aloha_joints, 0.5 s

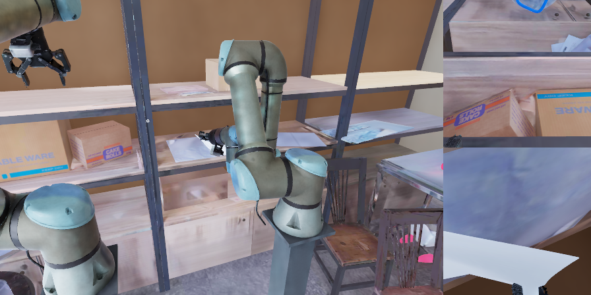R joints 79 -44 132 -245 -67 18, 616 -179 75, 90 24 -35, -7 90 42, 9. L joints 72 -126 113 -103 -82 -15, 375 367 408, 44 1 -90, 0 100 1, 87. Camera -538 142 545, 86 -31 -40, -34 -94 1
[1.256, -2.196, 1.970, -1.795, -1.430, -0.264, 1.00, 1.383, -0.774, 2.306, -4.284, -1.166, 0.312, 0.10]

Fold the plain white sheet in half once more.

[1.256, -2.196, 1.970, -1.795, -1.430, -0.264, 1.00, 1.287, -0.815, 2.318, -4.269, -1.005, 0.471, 0.00]
